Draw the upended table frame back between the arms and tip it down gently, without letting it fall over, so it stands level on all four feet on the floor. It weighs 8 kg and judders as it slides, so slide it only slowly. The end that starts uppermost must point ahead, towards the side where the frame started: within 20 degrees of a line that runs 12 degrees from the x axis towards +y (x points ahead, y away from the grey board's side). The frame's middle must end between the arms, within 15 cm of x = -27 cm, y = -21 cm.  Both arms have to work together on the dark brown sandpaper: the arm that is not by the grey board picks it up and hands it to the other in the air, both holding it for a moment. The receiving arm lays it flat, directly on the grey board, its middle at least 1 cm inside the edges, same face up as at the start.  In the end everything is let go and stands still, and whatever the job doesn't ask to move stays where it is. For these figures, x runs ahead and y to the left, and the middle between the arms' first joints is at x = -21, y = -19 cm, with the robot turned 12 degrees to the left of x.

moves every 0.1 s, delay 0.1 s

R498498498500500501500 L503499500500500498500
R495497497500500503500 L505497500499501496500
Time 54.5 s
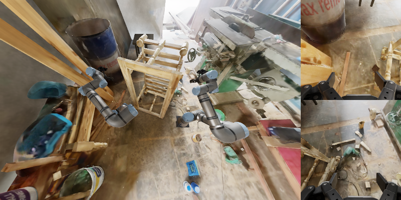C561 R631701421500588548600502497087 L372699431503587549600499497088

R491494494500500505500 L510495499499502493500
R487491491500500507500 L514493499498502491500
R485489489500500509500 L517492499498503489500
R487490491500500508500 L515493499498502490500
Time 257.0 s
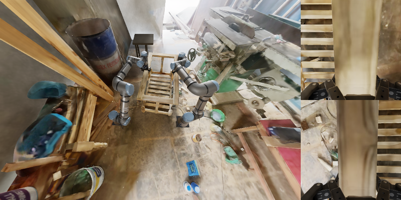C561 R593732482502600495401503515070 L483734498503600505401503515073

R499494502 L501493502
R500500500500500500490 L500500500500500500490
hold
R500505498
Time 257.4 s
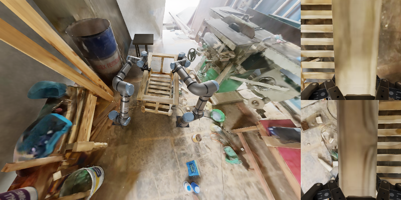C561 R593732482502600495401503515070 L483734498503600504401503515073

R501509497
R501514496
R501513496 L499505499
R501513496 L499505499
R501513496 L499505499
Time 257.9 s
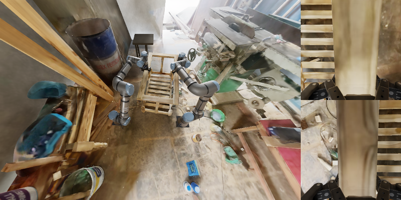C561 R593733482502600497401502515071 L483734498504600504401503516073

R501513495 L499504499
R501512495 L499504499
R501512495 L499504499
R501512495 L499504499
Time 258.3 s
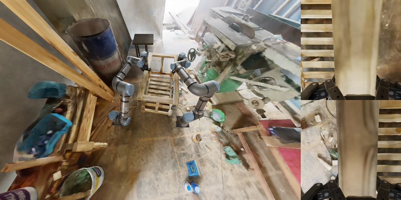C561 R593733482502600497401502515071 L483734498504600505401503516073

R500500500500500500490 L500500500500500500490
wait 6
R500500500 L500500500
L500499500
R500499500
L500498500
hold
R500499501 L500498500
R500498501 L500498501
R500498501 L500497501
R500498501 L501497501
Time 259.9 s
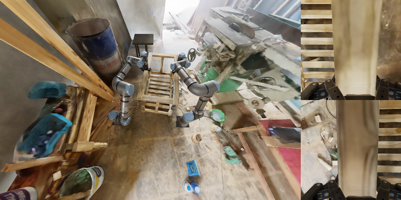C561 R593733482502600497401502515071 L483734498504600505401503516073

R500498501 L501497501
R500497501 L501496501
R500497501 L501496501
R499497501 L501495501
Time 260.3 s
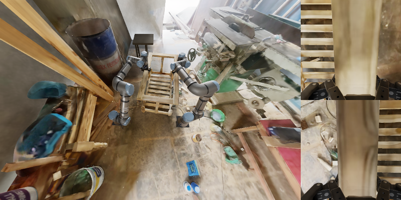C561 R593733482502600496401502515071 L483734498504600505401503516073

R499497502 L501495501
R499497502 L501495501
R499497502 L501495501
R499496502 L501494501
R500496502 L501494502
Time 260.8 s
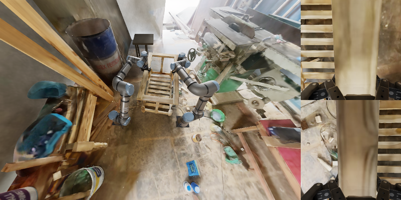C561 R593733482502600496401503515070 L483734498503600504401503516073

R500496502 L501494502
R500497502 L502494502
R500497502 L502494502
R500497502 L502494502
R500497502 L502494502
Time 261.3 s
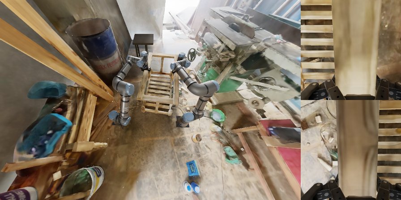C561 R593733482502600496401503515070 L483734498503600504401503516073

R500497502 L502494502
R500497502 L502494502
R500497502 L502494502
R500497502 L502494502
R500497502 L502494502
R500497502 L502494502
R500497502 L502494502
R500497502 L502494502
R500497502 L502494502
R500497502 L502494502
R500497502 L502494502
R500496502 L502494502
R500496502 L502494502
R500496502 L502493502
R499496502 L502493502
R499496502 L502493502
R499496502 L502492502
R499495502 L502492502
R499495502 L502492502
R500495502 L502492502
R500495502 L502492502
R500495502 L502492502
R499495502 L502492502
R499495502 L502492502
R499495502 L502492502
R499495502 L502492502
R499496502 L502492502
R499496502 L502492502
R499496502 L502492502
R499495502 L502492502
R499495501 L502491502
R499495501 L502491502
R500495501 L502491502
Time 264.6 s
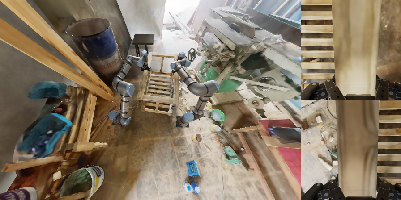C561 R593731482502600496401503515070 L483733498503600504401502515073

R500495501 L502491502
R500495501 L502491502
R500495502 L502491502
R499495502 L502491502
R499494502 L502491502
R499494502 L502491502
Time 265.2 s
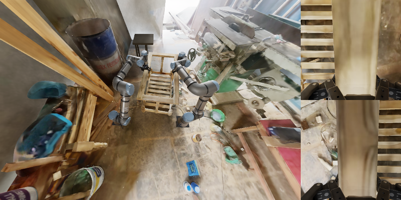C561 R593731482502600496401503515070 L483733498503600504401502515073

R499495501 L502491501
R499495501 L502491501
R499495501 L502491501
R500494501 L502490501
R500494502 L502490502
R500494502 L502490502
R499494502 L502490502
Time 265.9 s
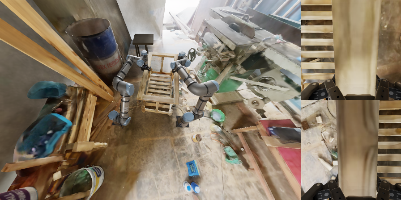C561 R593730482502600496401503515070 L483732498503600504401502515073

R500494502 L502490502
R500494502 L502490502
R500495501 L502491502
R500496501 L502492502
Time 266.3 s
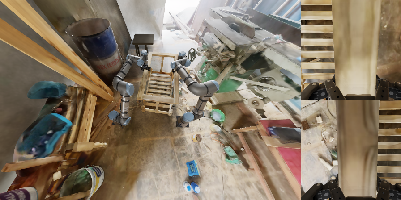C561 R593730482502600496401503515070 L483732498503600504401502515073

R500496501 L502492502
R500496501 L502492502
R500496501 L502492502
R500496501 L502492502
R500496501 L502492502
R500496501 L502492502
R500496501 L502492502
R500496501 L502492502
R500496502 L502492502
R500496502 L502492502
R500496502 L502492502
R500497501 L502493502
R500497501 L502493502
R499497501 L502493502
R499497501 L502492502
R499496501 L502492502
R499495501 L502491502
R500495501 L502490502
R500493501 L502489502
R500491501 L502488502
R500490501 L502486502
R500488501 L502485501
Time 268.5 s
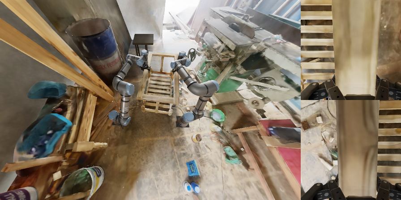C561 R593729482502600496401503515070 L483731498503600503401502515073

R500487501 L502483501
R500485501 L502481501
R500484501 L502480501
R500482501 L502478501
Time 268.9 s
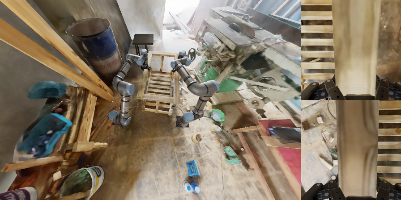C561 R593726482502600496401503515070 L483728498503600504401502515073

R499482499 L501478499
R498482496 L500478497
R497482494 L500478494
R497481492 L499477492
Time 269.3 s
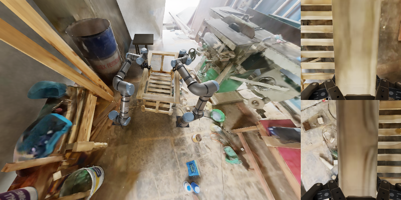C561 R593724482502600496401503515070 L483726497503600504401502515073

R496481489 L498476489
R500500500500500500490 L500500500500500500490
R500500500 L500500500
R501501504 L501499505
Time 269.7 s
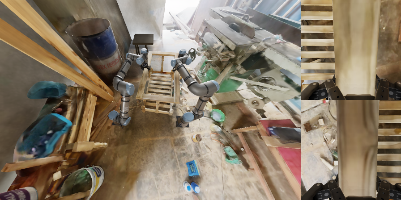C561 R593723481503600495401503515071 L483727497503600502401502516073

R502502508 L503499509
R504504513 L504501513
R505504517 L505501517
R505505519 L505501519
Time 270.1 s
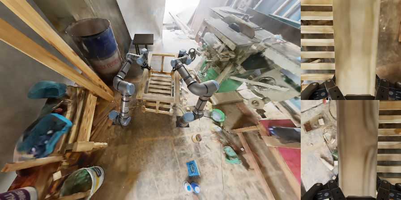C561 R593724482503600494401504515071 L483728498502600501401502516073

R505505519 L506502520
R506506519 L506502520
R506506520 L506502521
R506506520 L506502521
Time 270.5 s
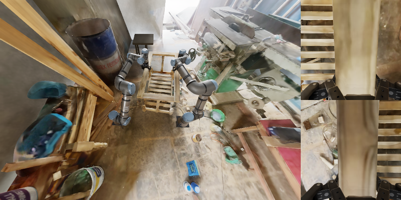C561 R594726486503600494401503515071 L484730502502600501401502516073

R506506520 L506502521
R505506520 L506502521
R505505520 L506502521
R504503515 L504500516
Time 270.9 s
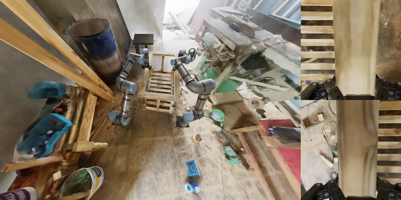C561 R596728490503600495401503515071 L486732506502600501401502516073

R503501511 L503498512
R502500507 L502496507
R501498504 L501495505
R501497503 L501494503
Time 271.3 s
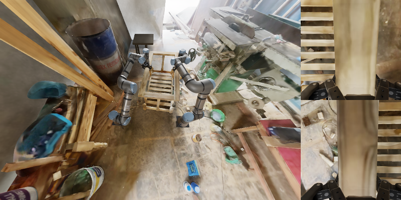C561 R597729493503600494401503515071 L487733509502600501401502516073

R500497502 L500493503
R500497502 L500493502
R500497501 L500493502
R500497501 L500493502
R500497501 L500493502
R500497501 L500493502
R500497502 L500493502
R500497501 L500493502
R500497501 L500493502
R500497501 L500493502
R500497501 L500493502
R500497501 L500493502
R500496501 L500493502
R500496501 L500493502
R500496501 L500493502
R500496501 L500492502
R500496501 L501492502
R500496501 L501491502
R500496501 L501491502
R500496501 L501491502
R501496501 L501490502
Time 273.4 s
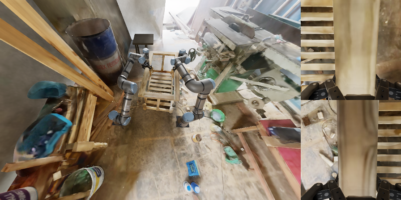C561 R596730493503600495401503515070 L486733509502600501401502516073

R501496501 L501490502
R501496500 L501490501
R501496500 L501489501
R500496500 L501489501
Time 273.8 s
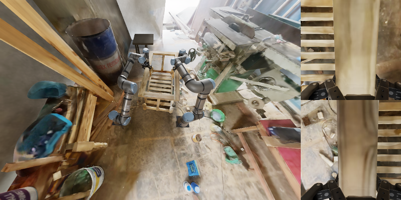C561 R596730493503600495401503515071 L486733509502600501401502516073

R500496500 L501489501
R500495500 L501488501
R501495500 L501488501
R501495500 L501488501
R501495499 L501488501
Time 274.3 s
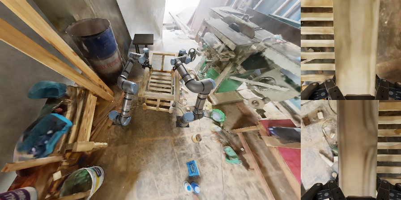C561 R596729493502600495401503515071 L486732509502600501401502516073

R501495499 L502488501
R501495499 L502488501
R501495499 L502488502
R501496499 L502489502
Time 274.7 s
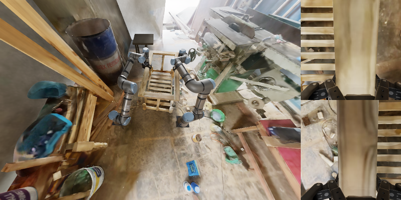C561 R596729493502600495401503515071 L486731509502600501401502516073

R501496499 L502489501
R501496499 L502489501
R501496499 L502489501
R501497499 L502490501
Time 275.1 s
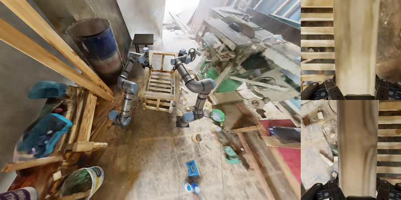C561 R596729493502600495401503515071 L486731509502600501401502516073

R501497499 L502490502
R501497500 L502491502
R501497500 L502491502
R500497500 L502491502
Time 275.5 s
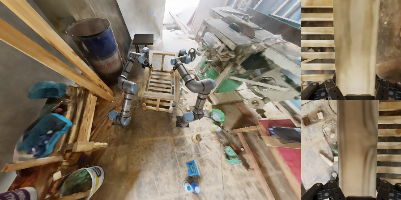C561 R596729493502600495401503515070 L486730509502600501401502516073

R500497500 L502491502
R500497500 L502491502
R501497500 L502491502
R501497500 L502491502
R501497500 L502492501
R501497500 L502492501
R500497500 L502492501
R500497500 L502492501
R500496500 L501491502
R500496500 L501490501
